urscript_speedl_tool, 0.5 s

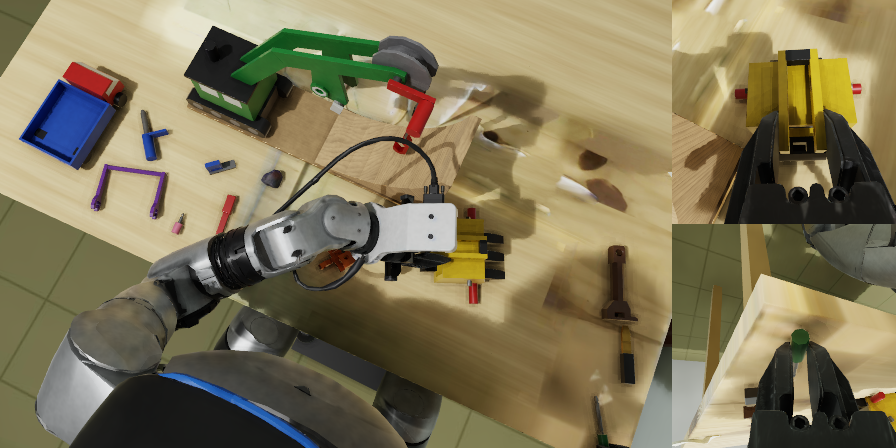R 338 697 -137, -16 91 37, -99 -16 -4, 10. L 132 640 111, 82 57 -3, -3 0 -100, 28. Camera 712, 0 98 21, 100 0 0

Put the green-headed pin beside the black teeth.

speedl(in_tool([-0.044, 0.022, -0.034, 0.17, -0.07, 0.43]), a=5) # right
rq_move(255) # right
speedl(in_tool([0.022, -0.014, -0.087, 0.02, -0.01, -0.02]), a=5) # left
rq_move(139) # left
